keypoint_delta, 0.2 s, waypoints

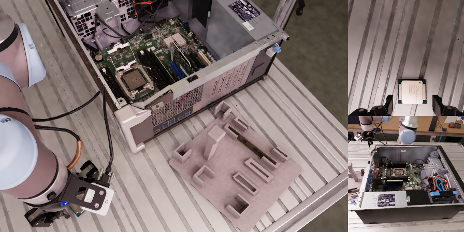R -197 586 96, 0 100 0, 71 0 71, 64. Camera 617, 0 89 45, 100 -1 0

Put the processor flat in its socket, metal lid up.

R498508504502500503496500496
